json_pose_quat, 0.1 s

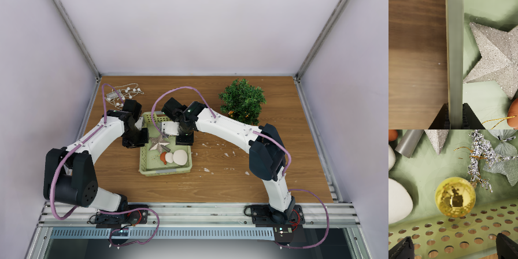R 299 69 104, 26 17 -95, 97 0 26, 58. L 275 246 69, 13 -9 -99, 10 -99 10, 6. Camera -112 19 849, 51 0 -86, 0 -100 0
{"right": {"position": [0.299, 0.069, 0.104], "rotation": [0.033, 0.690, 0.707, 0.152], "gripper": 0.058}, "left": {"position": [0.275, 0.246, 0.069], "rotation": [0.047, 0.996, 0.053, 0.062], "gripper": 0.006}}

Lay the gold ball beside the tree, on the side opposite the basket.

{"right": {"position": [0.300, 0.070, 0.101], "rotation": [0.036, 0.692, 0.706, 0.147], "gripper": 0.059}, "left": {"position": [0.277, 0.245, 0.070], "rotation": [0.052, 0.995, 0.051, 0.066], "gripper": 0.000}}
